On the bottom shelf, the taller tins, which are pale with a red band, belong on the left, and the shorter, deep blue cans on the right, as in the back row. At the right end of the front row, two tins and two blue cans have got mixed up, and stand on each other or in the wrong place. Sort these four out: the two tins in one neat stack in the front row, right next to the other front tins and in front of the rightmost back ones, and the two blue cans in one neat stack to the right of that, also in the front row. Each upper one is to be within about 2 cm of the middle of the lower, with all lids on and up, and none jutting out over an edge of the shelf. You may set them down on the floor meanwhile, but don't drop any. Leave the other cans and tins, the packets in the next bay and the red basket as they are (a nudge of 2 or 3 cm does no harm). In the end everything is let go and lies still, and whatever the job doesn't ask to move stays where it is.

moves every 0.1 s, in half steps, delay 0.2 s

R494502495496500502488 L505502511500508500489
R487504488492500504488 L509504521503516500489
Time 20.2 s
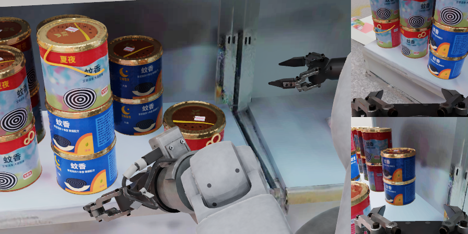C533 R554657543411529536537500593097e669638439 L470654436442558558570498572097e529612302

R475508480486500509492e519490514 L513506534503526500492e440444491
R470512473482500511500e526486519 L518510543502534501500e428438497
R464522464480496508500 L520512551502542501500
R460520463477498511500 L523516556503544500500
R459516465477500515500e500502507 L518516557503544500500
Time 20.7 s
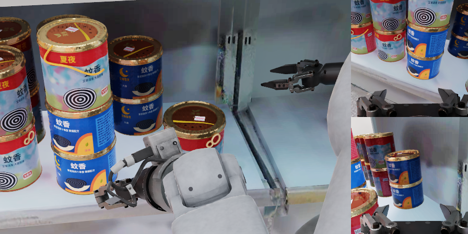C533 R548658538409526533537512592086e670637440 L475655445458556572585496553086e519604302

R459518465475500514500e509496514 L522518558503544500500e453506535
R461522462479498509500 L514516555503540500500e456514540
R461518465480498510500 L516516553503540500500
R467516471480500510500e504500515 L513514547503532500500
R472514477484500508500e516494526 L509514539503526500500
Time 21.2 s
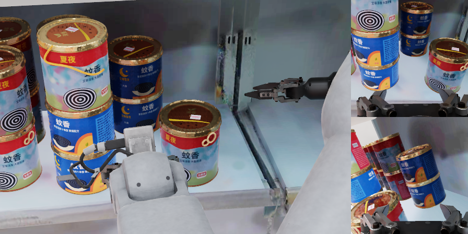C533 R538662529406521527533535588086e669638441 L483658462493553584599493513086e508605309

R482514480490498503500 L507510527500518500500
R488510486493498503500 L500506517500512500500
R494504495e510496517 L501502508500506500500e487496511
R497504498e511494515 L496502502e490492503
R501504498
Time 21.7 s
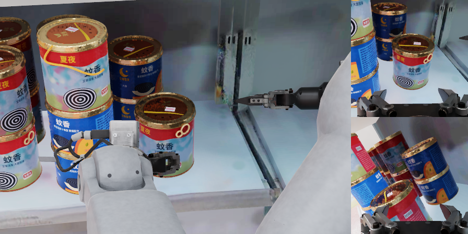C533 R533663525405518525531546583086e670638444 L486660469509552585600493493086e503610318

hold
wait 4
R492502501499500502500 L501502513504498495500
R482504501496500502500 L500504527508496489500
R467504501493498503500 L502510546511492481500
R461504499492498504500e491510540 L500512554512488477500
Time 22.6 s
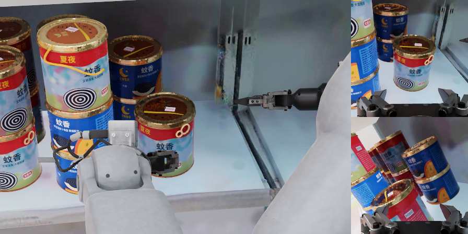C533 R531664525405518524530547583086e670638446 L486660471510550586599491494086e502612320

R456504500491498506500e490510547 L500514564516486472500
R451510496492494504500 L498516568517486470500
R470506498496496502500 L496516539507492483500e507530532
R470506498494496501500 L496514539509492484500
R458508499492496504500 L494510560515488476500
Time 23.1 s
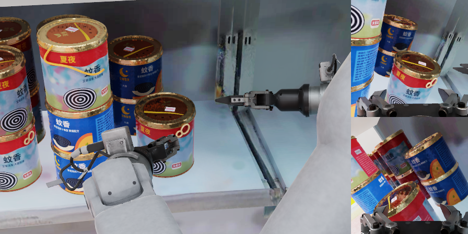C533 R522665525404516521527553580086e666642454 L487662486511537592595469501086e507625330

R470502500495498504500e487506528 L502514541509492481500
R470506498493498503500e489504529 L496514539509492481500
R458508499493496503500 L495512558515488476500
R468504499496496502500 L499512542510492483500
R472506497493498503500 L499514536507492483500
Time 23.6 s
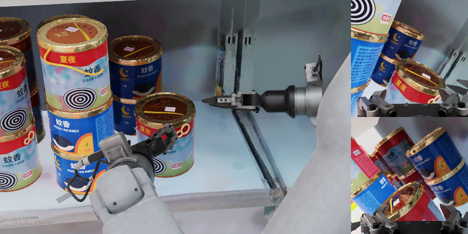C533 R513665526403514518523558578086e661644459 L486664498508525597588453505086e510633340

R462506497492496504500 L494510553512490477500
R460504498492496504500e476508527 L501510553512492477500
R470506498493498503500e486504527 L495514538509492484500
R475506490 L506508526505494494500
R476502482 L519504521
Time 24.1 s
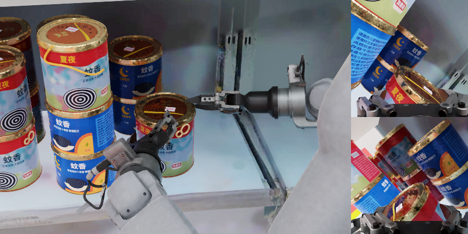C533 R504666526402512515520564575086e654647464 L486667511504513599577436505086e516641352

R478496476499498502500 L531498515501504498500
R483492475498496503500 L538496513501506496500
R483482473499494504500e501498516 L537486514504506495500
R477474466500492507500e501498518 L548476520508510496500
R476456468501490508500 L544458522510510497500
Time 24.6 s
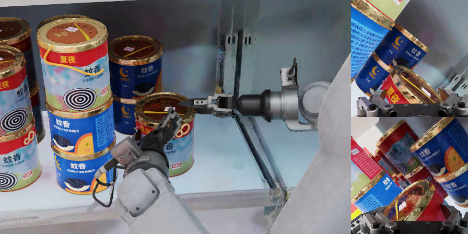C533 R501667524402512515520564574087e653648465 L489667514503512599576436506087e518643355

R475440470500492510500 L541440522511508498500
R480444473500492510500 L534444517508508499500
R486460472500492507500 L532460511505508496500
R490472473498494503506 L528474506502506497506
R492472477499494502500 L524476505
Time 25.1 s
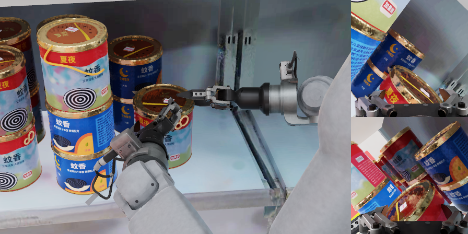C533 R500662525402510516519563575089e653647467 L488662515503510599576435504090e518643356

R494474481e507496510 L519478501503504500500
R495476484500496503500 L514480501
R493480485 L515482503
R492480484 L514486505
R492482484 L514486505
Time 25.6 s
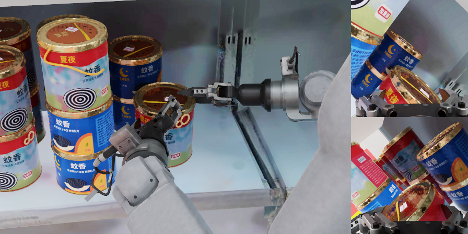C533 R501660524402512515519563575088e655646468 L489660515504511599576436504088e517642355

R492482484 L514486505
R493482485 L514486505
R493482485 L514486505
R492486487 L515488506
R492486487 L515488506
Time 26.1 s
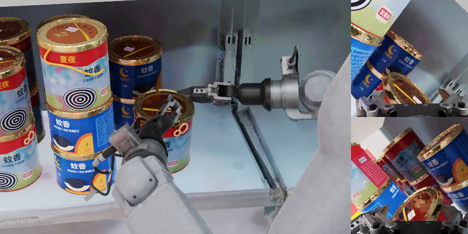C533 R501660524402512515519563575088e655646468 L488660514504511599576435504088e517642355

R492486487 L515488506
R492486487 L515488506
R492486487 L515488506
R492486487 L515488506
R492486487 L515488506
R492486487 L515488506
R492486487 L515488506
R492486487 L515488506
R493466475500494507500 L542466513507506497500
R495446462499492509500 L570444523510508497500
R516454457499492509500 L589452513508508496500
R535472451498492506500 L603470501506510495500
R558484443496490505500 L623482490505510496500
R571482443498490506500 L635480487505510496500
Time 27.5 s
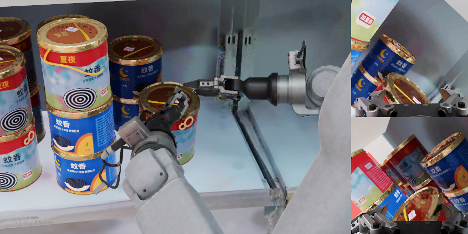C533 R507656523402510516519563575090e661643466 L495655514502510599576435505090e521643352

R576486444499492504500 L643486483506512495500
R574488445499492504500 L642488482505512496500
R568484448499492504500 L633488483504510495500
R561480450499492504500 L625482484504510495500
R548476454498492506500 L611480487505510496500
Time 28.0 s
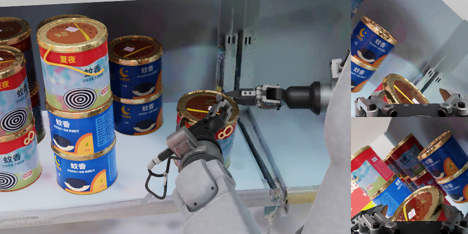C533 R527658517402510516519563575090e677634458 L515656509502510599577436505090e529645345

R539476457498492506500e530468470 L601480490506510495500
R527480460501490506500e519478474 L589486493505510494500
R518484461501492506500 L581490494504508495500
R508496469499494504500 L562502496502508497500
R500508476496494502500 L547516497501508496500
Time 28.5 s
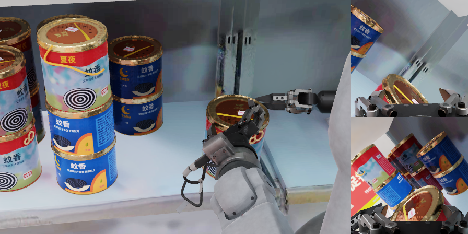C533 R542658513402511515518563575090e686625451 L529656505502509600576436504090e536645339

R500512480497494500500 L535522496497506498500
R500514483497496498500 L527528493494504498500
R497506483 L525518496497506498500
R496504485 L527512497498506496500
R496504485 L526512499498506496500
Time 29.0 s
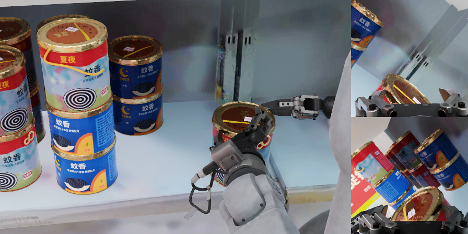C533 R544661512402512515519563575089e687623449 L532660504502511599576436505089e537644338

R496502485 L526512499497504498500
R496502485 L526512499497504498500
R496504485 L526510499498506496500
R496504485 L527510497498506496500
R496502485 L527510497498506499500
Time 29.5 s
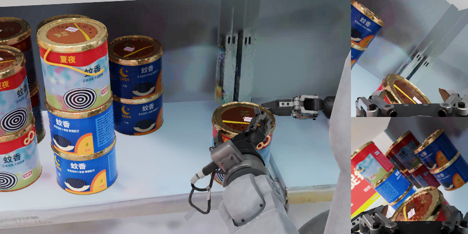C533 R544661512402512515519563575088e687623449 L531660504502511599576436506089e537644338

R496504485 L526510499
R496504485 L526510499498504496500
R496502485 L526510499498504496500
R496502485 L526510499498504496500
R496504485 L526510499498506496500
R504506495498498499500 L512512494497504498514
R513508507498500499500 L497514488497502500509
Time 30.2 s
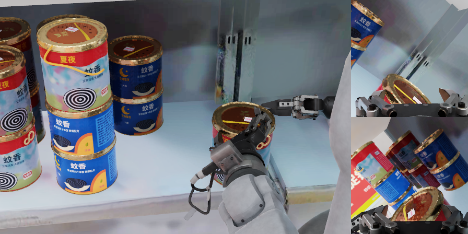C533 R544661512402512515519563575088e687623449 L531660504502511599576435505089e537644338

R526506519 L479510478497500500506
R536504531 L462508470
R530500527 L469498478
R517496517 L485494487
R509496509 L472504487497502508500
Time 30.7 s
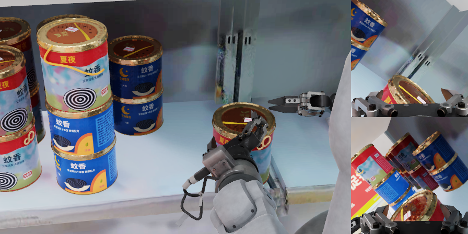C533 R548660515402511514518564574086e689621450 L528661500504512599576435505096e534642335

R504498505 L451520482493506513500
R503504502 L414532475492508521500
R503504502 L396538469492510524500
R503504502 L375548464488514531500
R502504504 L368552461485516534500
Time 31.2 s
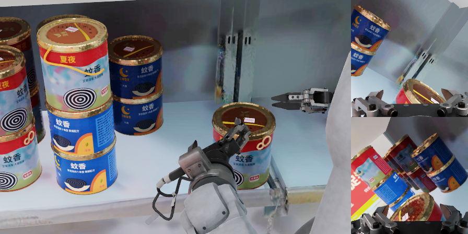C533 R550659516402512515519564575086e690620450 L515663494510516598584445500096e524637333

R502504504 L356552460486516537500
R502504504 L361556461486516537500
R502504504 L363554465485516538500
R502504504 L369554469485518538500
L375548478486518539500
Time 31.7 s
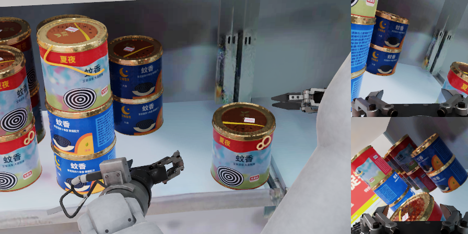C533 R550659516402512515519564575086e690620450 L487673486519529594595472489096e507628335

L380548482486516539500
L394544497486518537500
L400544504485518538500
L411536517487516538500
L423534521488516533500
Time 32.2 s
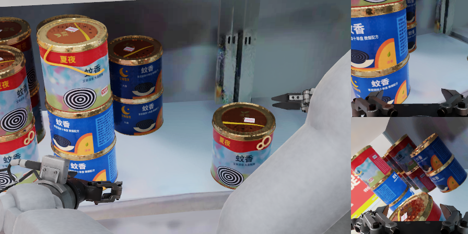C533 R550660517402512515519564575086e690620451 L459683483523548585595506471096e493621349

L440528525490514525500
L448524524492508521500
L464520516494504515500
L476516512495504511500
L484510505496502505500
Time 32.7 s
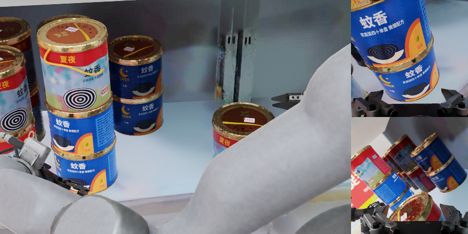C533 R550660517402512515519564575086e690620451 L444690490520560577586527457096e485617367

L493504500
L494506495
L495504496
L495504496
L497502498
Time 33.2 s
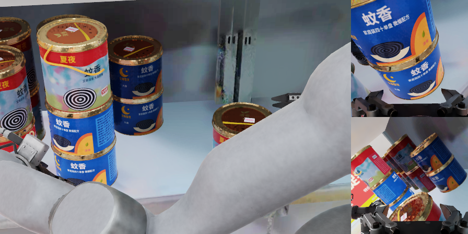C533 R550660517402512515519564575086e690620451 L442691492520562576585529455096e485616371

L497502498
L497502498
L495504496
L495504496
L497502498
hold
L497502498
L497504498
L497502498
L501506513
L504510528
L509512536
L505512531
L508510520
L514504515500502500500
L523502516503506500500
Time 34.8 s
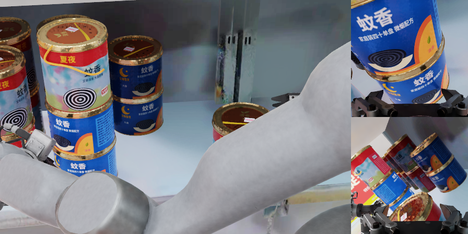C533 R550660517402512515519564575086e690620451 L444693498520562576585528455096e485617376

L534502522503508500500
L543502526501508498500
L549502528500510500500
L556502528500512500500
L563502529498512499500
